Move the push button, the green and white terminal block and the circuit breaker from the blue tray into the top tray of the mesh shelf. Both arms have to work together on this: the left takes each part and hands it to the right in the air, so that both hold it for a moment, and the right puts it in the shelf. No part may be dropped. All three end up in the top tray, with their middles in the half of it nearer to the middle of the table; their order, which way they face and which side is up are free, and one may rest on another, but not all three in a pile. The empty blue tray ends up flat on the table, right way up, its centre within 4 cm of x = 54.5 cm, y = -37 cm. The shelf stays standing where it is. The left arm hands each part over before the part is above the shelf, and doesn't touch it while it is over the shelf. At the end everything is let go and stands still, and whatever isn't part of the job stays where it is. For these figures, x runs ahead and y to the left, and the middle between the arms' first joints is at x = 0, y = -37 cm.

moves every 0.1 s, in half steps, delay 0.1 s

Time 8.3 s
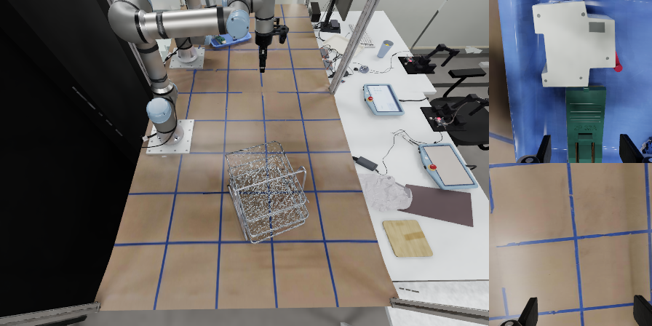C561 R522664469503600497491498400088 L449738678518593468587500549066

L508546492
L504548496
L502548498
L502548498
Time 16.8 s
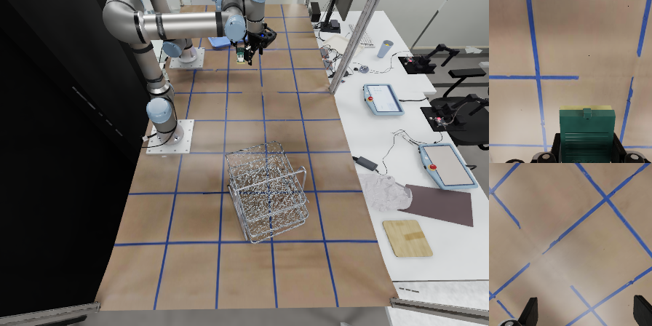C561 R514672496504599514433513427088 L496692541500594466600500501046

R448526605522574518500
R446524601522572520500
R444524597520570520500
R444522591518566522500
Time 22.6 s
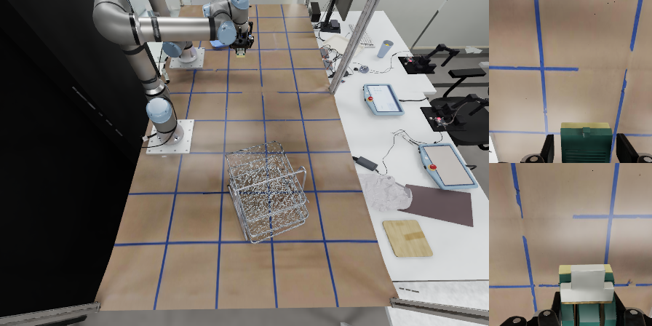C561 R496678523499594534400500499046 L495677542501594466600500503061

R501472464 L501472536
R502482480 L500484520
R500490490 L500490510
R500494498 L502494506
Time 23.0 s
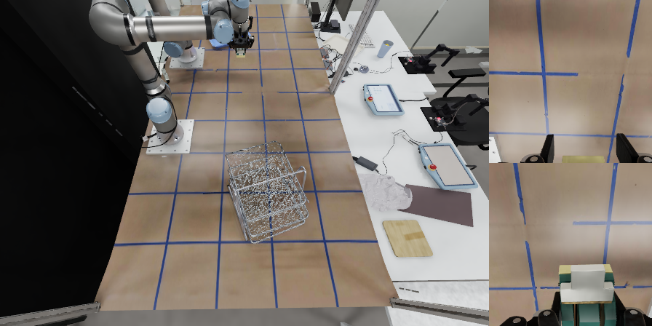C561 R496674518499594534400500499046 L495674547501594466600500503061

L502496502
hold
R500502504
R500502504
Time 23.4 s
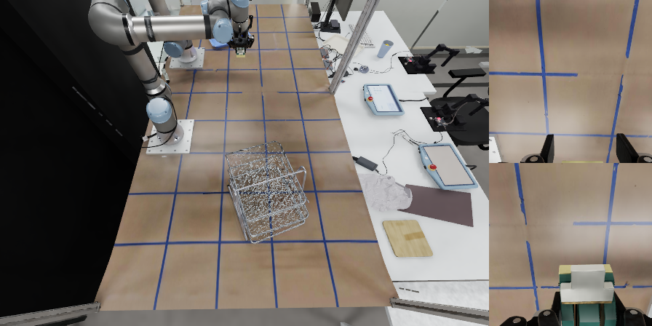C561 R496673517500594534400500499046 L495673548501594466600500503061

R500502504
R500502504
hold
hold
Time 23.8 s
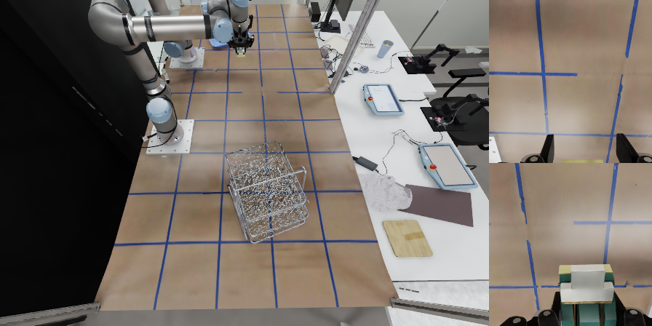C561 R496673518500594535400500499046 L496673548501594466600500503061

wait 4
R506502490
R523506466500508500490
R547514429500520500490
R574524383500532500490
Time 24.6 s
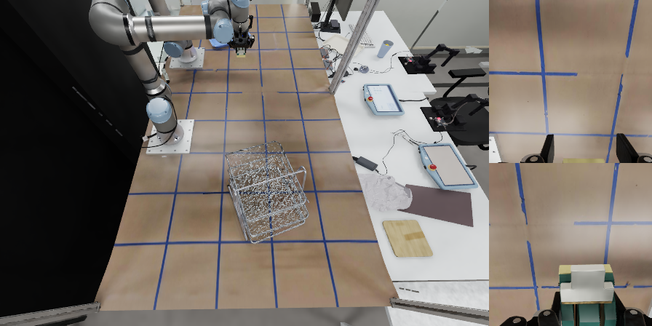C561 R497674517500594534400500500046 L496673547501594466600500503061

R597534332500546500490
R612540282500558500490
R588532318500548500490
R588538284500556500490
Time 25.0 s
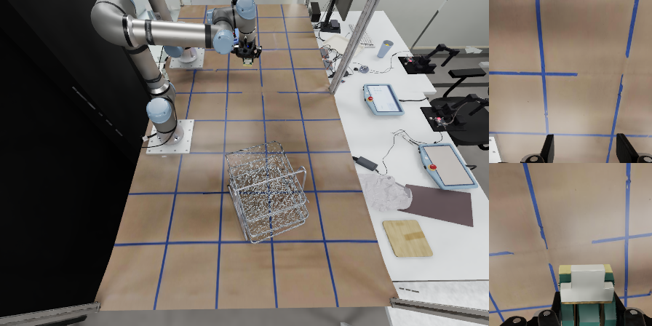C561 R508677499506594534401500517046 L496673547501594466600500503061

R579542248500564500490
R560536293500554500490
R551542251500562500490
R537546217500570500490
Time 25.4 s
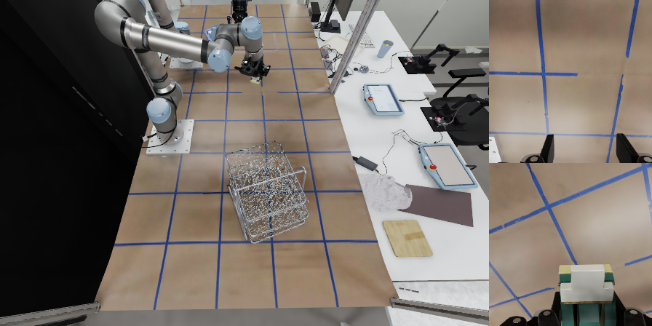C561 R518682472513594531408500540046 L495673547501594466600500502061

R524536270500556500490
R505542236500564500490
R483544218500570500490
R480536272500556500490
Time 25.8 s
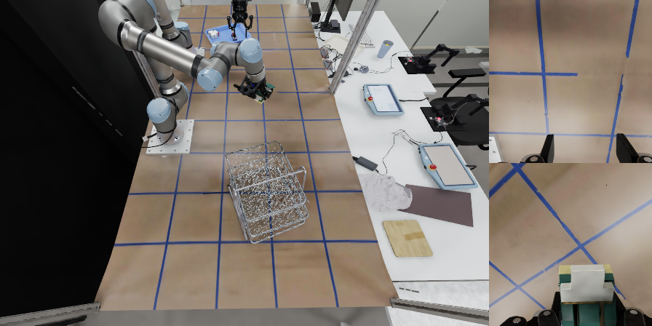C561 R522687442521594527421500562046 L495673547501594466600500502061

R459538255500562500490
R439540251500564500490
R446532303500552500490
R432532299500554500490
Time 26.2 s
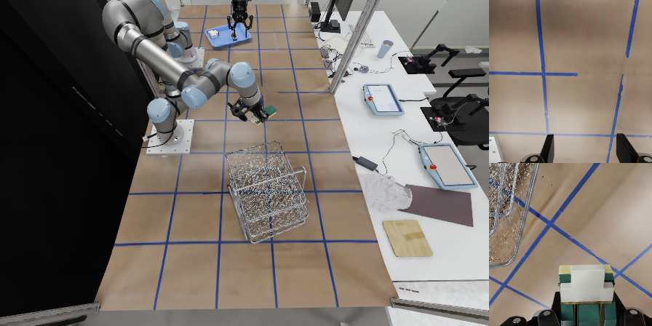C561 R518692412527594520440500580046 L496673547501594466600500503061

R422532307500552500490
R414530316500552500490
R417528338500546498490
R432522377500536498490
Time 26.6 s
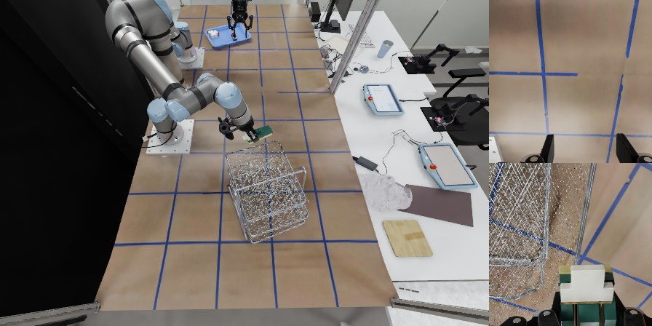C561 R509696388531594514459500591046 L496673547501594466600500503061

R452514421500524498490
R471508457500514500490
R486504478500506500490
R492502490
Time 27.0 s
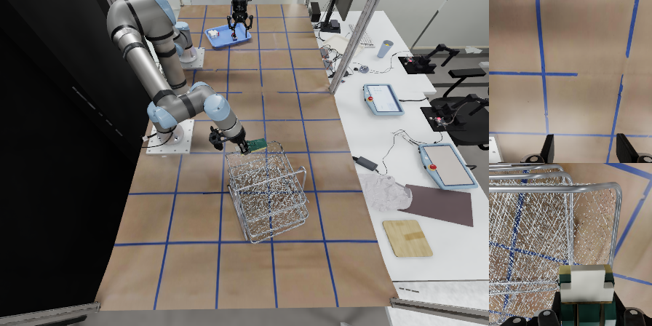C561 R503698376533594510470500595046 L495673547501594466600500503061

R496502496
hold
hold
hold
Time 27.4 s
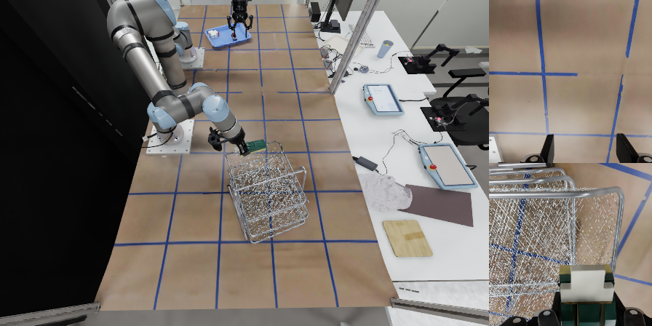C561 R502698375533594510471500596046 L496673547501594466600500503061

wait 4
L506504510
L523518534
L547538573502496500500
L572566623504494500500
L591592678506492500500
L601616732506490500500
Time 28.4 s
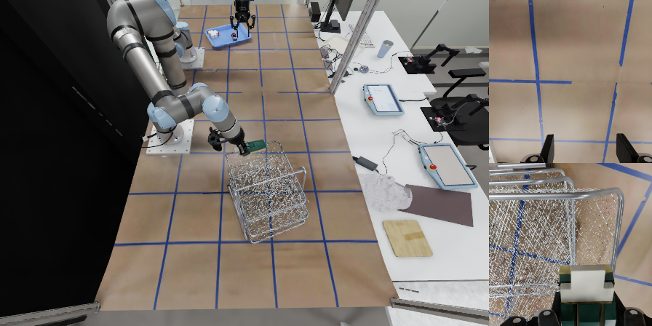C561 R502698375533594510471500596046 L501677555502594467600500504061

L578598695506492500500
L568612731504490502500
L553624765504490502500
L536602717502492502500
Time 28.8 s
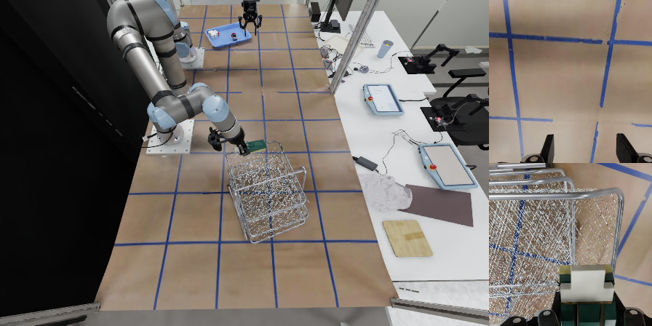C561 R502698375533594510471500596046 L511689581503595469600499508061

L519618756502490502500
L506588690502492502500
L486606730500490502500
L459622763500490502500
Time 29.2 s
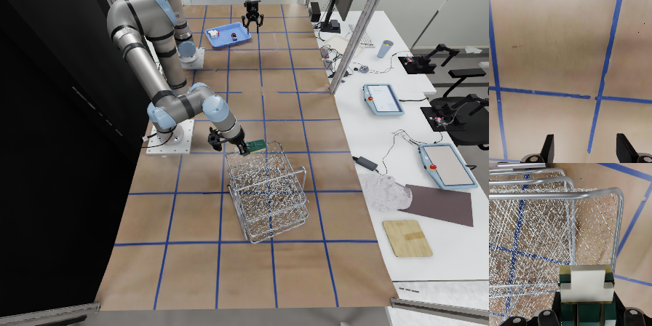C561 R502698376533594510471500596046 L515702609504595471599499512061

L460602717498492502500
L433614739498490502500
L407620742496490502500
L418596692496492502500
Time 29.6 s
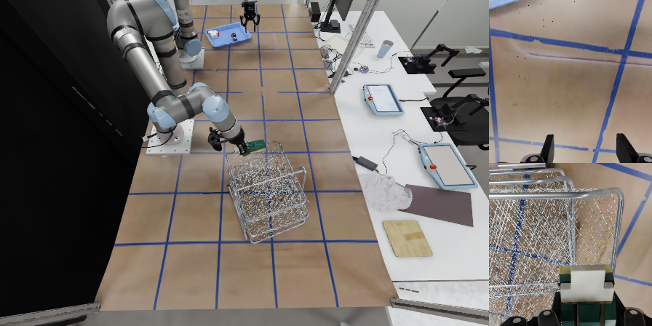C561 R502698376533594510471500596046 L511715638505595471599500515061

L396600694496490500500
L382600684494490500500
L367600677494490498500
L365594659494490498500
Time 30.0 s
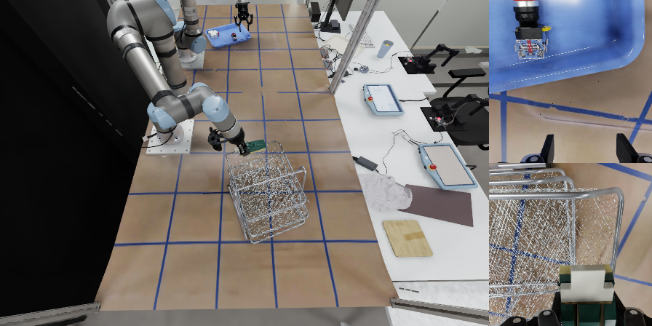C561 R502698375533594510471500596046 L499727663506595469598500519061

L378580628494492498500
L404560590494494498500
L437540555
L463524529
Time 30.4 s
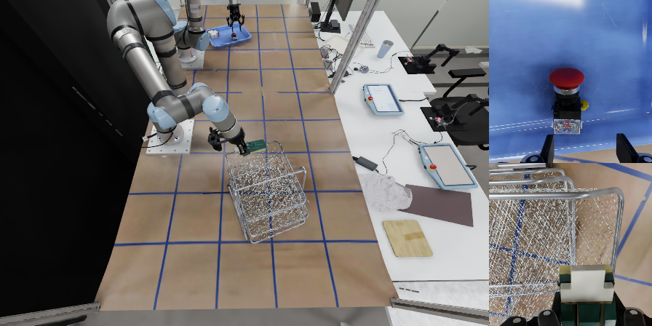C561 R502698375533594510471500596046 L485736679508594468597500523061

L480514514
L490508506
L494506502
L496504500
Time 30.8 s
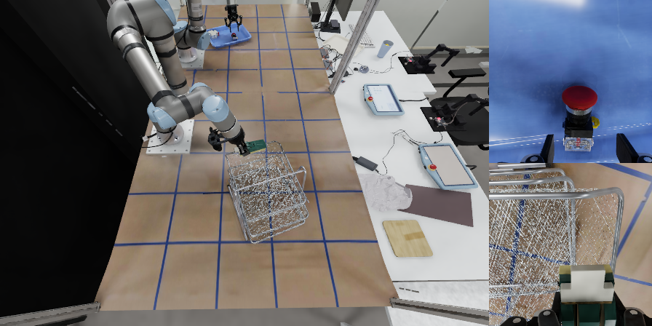C561 R502698376533594510471500596046 L481738682508594467597500524061

hold
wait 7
R506508500 L500506500502502500500
R512516502 L496514502502504500500
R514526502 L496522502502506500500
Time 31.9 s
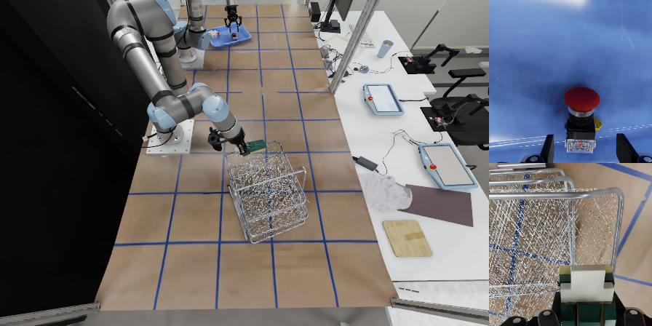C561 R502698375533594510471500596046 L481739682508594466597500524061

R514532502 L494528502500506500500
R510538502 L496532502
R506540502 L498534500
R502542502 L498534500
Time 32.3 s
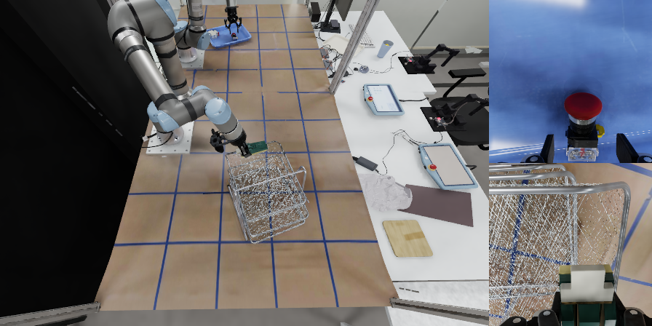C561 R504701375533594510471500596046 L481742682507594467598500521061

R500544502 L498534500
R500544502 L498534500
R500544502 L498534500
R500538502 L498530500500500500483
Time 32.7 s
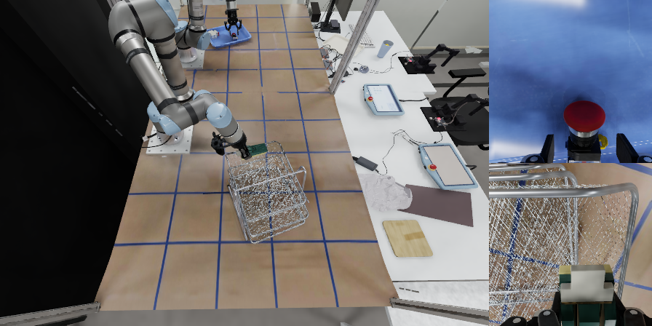C561 R504706375533594510471500596046 L481746682507594466598500521061

R500532502 L498526500500500500483
R500522502 L500520502500500500483
R500516502 L500514502
R500510502500500500514 L500510502500500500460
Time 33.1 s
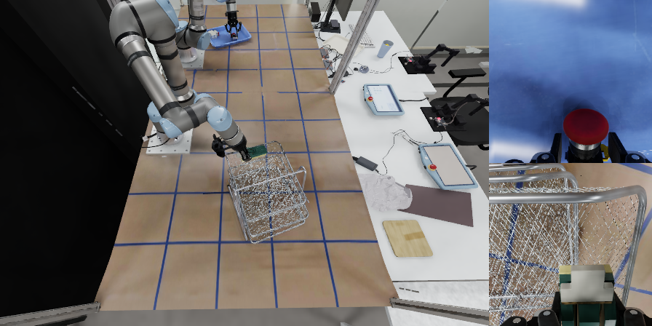C561 R504710376533594510471500596046 L480749682507594467598500521045

R500508502500500500514 L498506500500500500460
R500504502500500500514 L498504500500500500460
R500504500500500500514 L498502500500500500460
R500474500500500500514 L498474500500500500471
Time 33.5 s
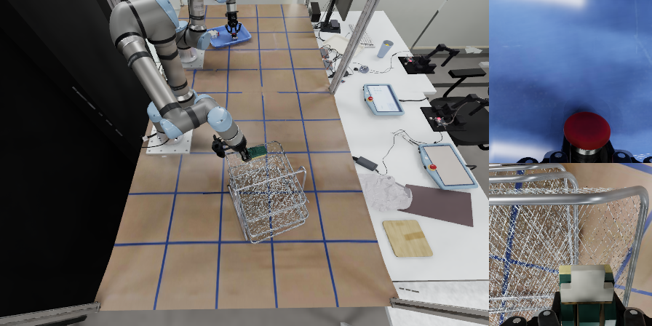C561 R504711376533594510471500596053 L481750682507594467598500521030

R500446500 L498446500500500500471
R506408520500496500500 L510408484500502500471
R513374536500492500500 L519376470
R525370574500482500500 L539370435
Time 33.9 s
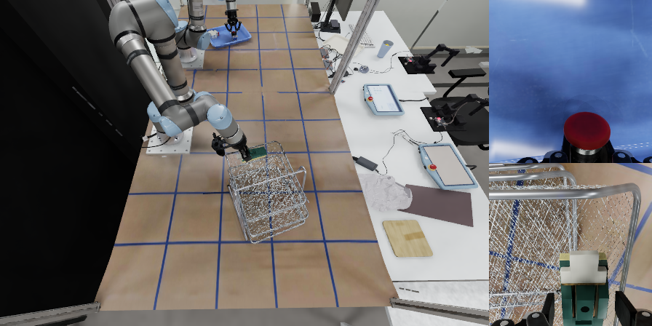C561 R504706376532594510470500595060 L481745682507594466598500521030

R536372603500474500500 L554374407500504500490
R542380627500468500500 L568382385500506500490
R534410605500472500500 L554412405
R536414613500470500500 L558416397
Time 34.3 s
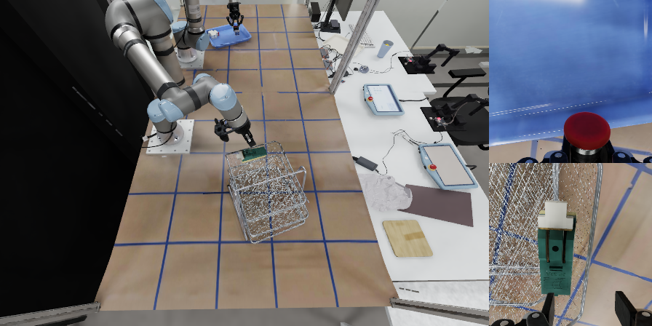C561 R508691387531594513462500592060 L486730672506594466598500519030

R538414619500470500500 L562416393500506500490
R545408631500466500500 L568408381500506500490
R549400643500464498500 L576402371500506498490
R538422611500470498500 L558422397
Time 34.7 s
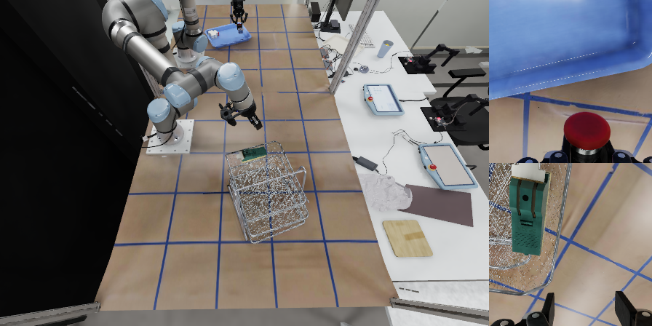C561 R513681401529594518450499587060 L494720659505594466599501517030

R538420615500470498500 L560420395500506498490
R538416621500468500500 L562418391
R545410633500466500500 L568410379500506500490
R543412629500466500500 L566412383500506500490
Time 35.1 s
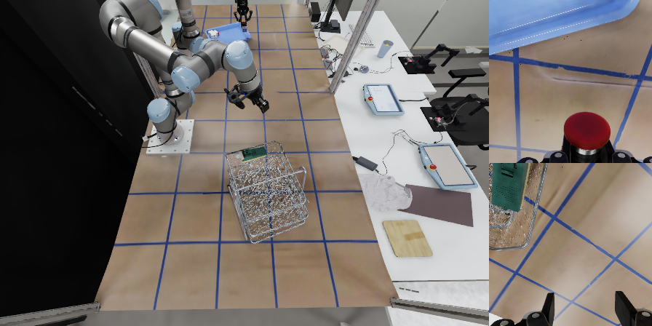C561 R518671416527594521439500579060 L501710646505594466599500515030

R540418619500470500500 L562418391
R528440585500478500500 L544440421
R517460556500486500500 L529460447
R509478532500492500500 L515476472
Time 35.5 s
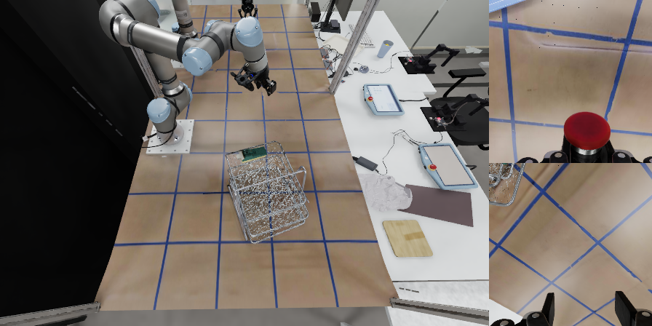C561 R523662430524594524430500571060 L508701633504594466599500512030

R504488516 L508488486
R502494508 L504494494
R500496504
L498502504
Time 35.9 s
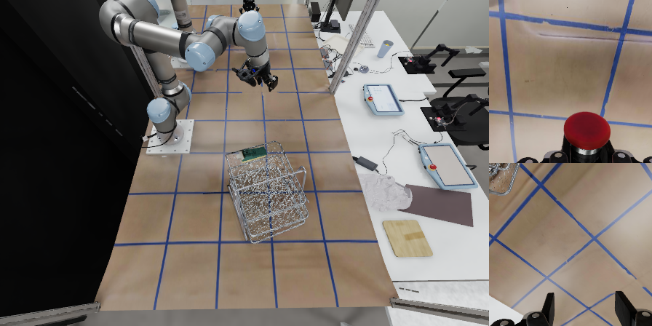C561 R524660433523594525428500569060 L510698630504594466599500512030

L498504506
L498504506
L498504506
L498504504
L498502502
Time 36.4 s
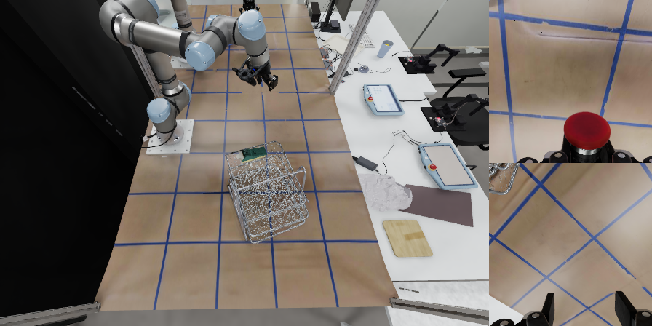C561 R524660433523594525428499569060 L510698630504594466599500512030

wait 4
L504498486
L511496448502502500490
L520492390502506500490
L525488323504508500490
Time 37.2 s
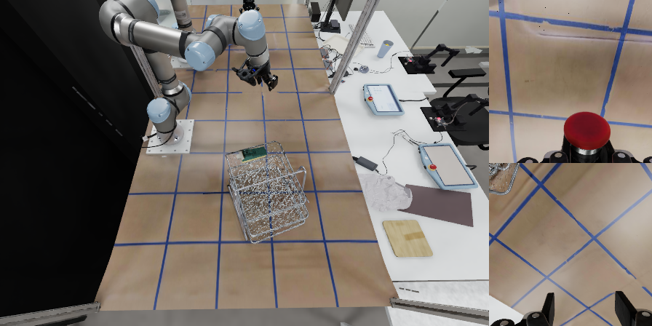C561 R524660433523594525428500569060 L510699628504594466599500512030

L517484258504510500490
L510486294504508500490
L493482256502508500490
L471478229500510500490
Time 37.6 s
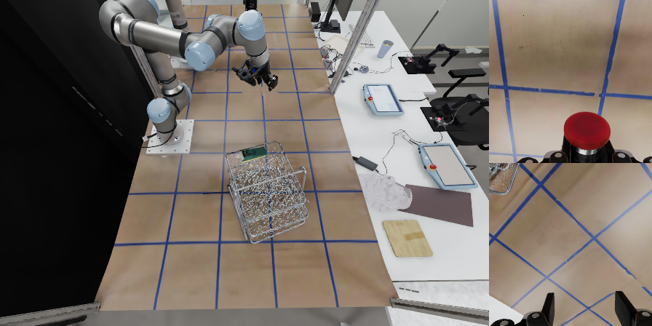C561 R524660433523594525428500569060 L513697605502595467600500509030

L472482279500508500490
L449478253498508498490
L427478245498508498490
L436482297498506498490
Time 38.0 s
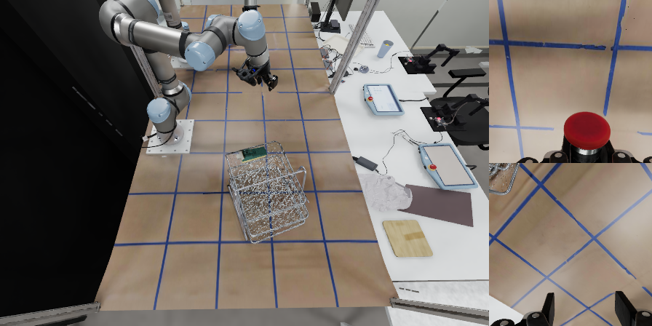C561 R524660433523594525428500569060 L510695576501595468600500505030

L422480297498508500490
L421482322496506500490
L429484353496506500490
L448486397
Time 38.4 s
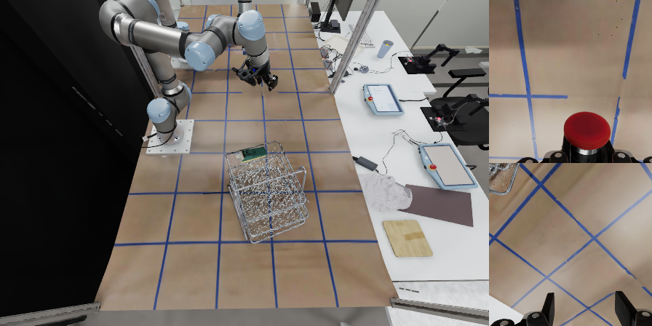C561 R524660433523594525428500569060 L501693551501594467600500502030

L465492437
L481496466
L490498484
L496498492
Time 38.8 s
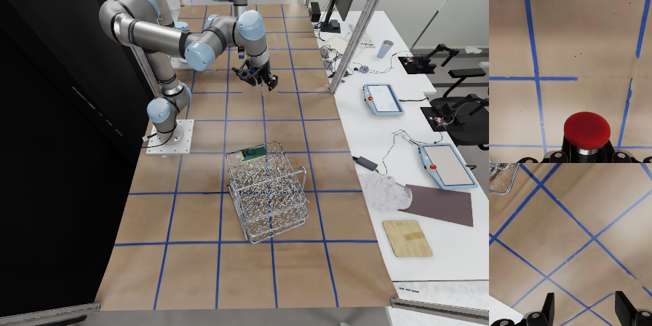C561 R524660433523594525428500569060 L496692542500594466600500501030

L498498496
hold
hold
hold
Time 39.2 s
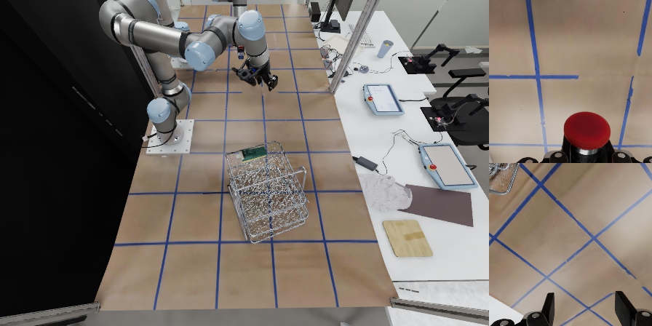C561 R524660433523594525428500569060 L496692541500594466600500501030

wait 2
R502502512500498500500
R507512550500488500500
R510524606500476500500
R509542674500462500500
R499558740500448500500
R494550704500456500500
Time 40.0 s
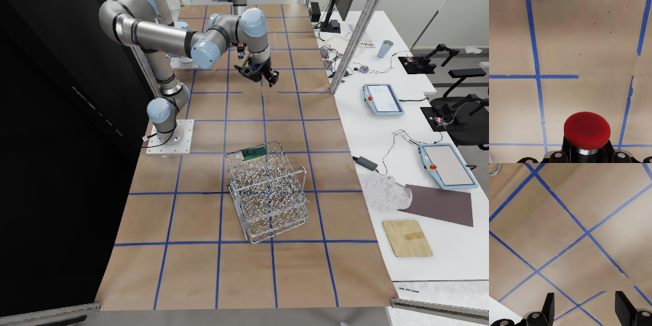C561 R525662444521594527422500563060 L496692541500594465600500501030

R475558743498448500500
R449564775498440500500
R454554725498452500500
R427560753500444500500
